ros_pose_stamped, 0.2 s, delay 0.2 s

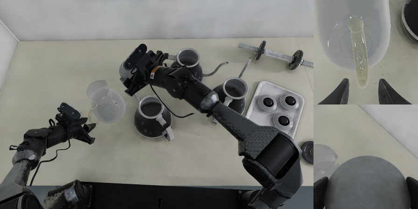R 380 107 279, 51 64 -58, 82 -57 9, 88. L 248 286 114, 53 -34 -78, -54 -84 0, 35. Camera 4 -2 869, 40 4 -92, 3 -100 -3
right_pose: {position: {x: 0.3799, y: 0.1074, z: 0.2790}, orientation: {x: -0.777, y: -0.431, z: -0.424, w: 0.175}}
right_gripper: {position: 0.0883}
left_pose: {position: {x: 0.2482, y: 0.2865, z: 0.1144}, orientation: {x: 0.905, y: -0.265, z: 0.319, w: 0.094}}
left_gripper: {position: 0.0347}

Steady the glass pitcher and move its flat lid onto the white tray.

right_pose: {position: {x: 0.3965, y: 0.0455, z: 0.2820}, orientation: {x: -0.789, y: -0.389, z: -0.457, w: 0.133}}
right_gripper: {position: 0.0742}
left_pose: {position: {x: 0.2359, y: 0.2945, z: 0.1332}, orientation: {x: 0.906, y: -0.263, z: 0.317, w: 0.095}}
left_gripper: {position: 0.0357}
